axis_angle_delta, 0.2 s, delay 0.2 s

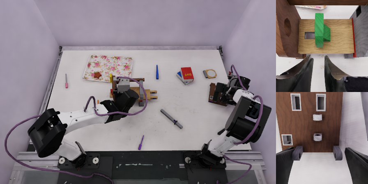R 323 -467 39, 53 -16 -83, -29 -96 0, 85. L 296 90 122, 87 1 -50, 3 -100 2, 23. Camera -189 24 952, 53 -1 -85, 0 -100 0

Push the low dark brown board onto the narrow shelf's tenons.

right position: 0.1 0.2 0.0; rotation: 0.95 -0.27 -0.13 0.5; gripper: 8.2
left position: 0.0 0.0 0.0; rotation: 0.80 0.60 0.02 0.1; gripper: 2.2
